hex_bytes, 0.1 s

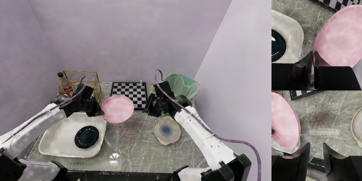R 76 562 389, -32 77 55, 89 44 -11, 30. L -189 603 407, 24 80 55, 86 -44 27, 5. Camera 803, 2 71 70, 100 -2 0

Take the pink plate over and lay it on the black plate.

7E28987D77DE8527FEA5C8167CD7F47F880A7F7FFF
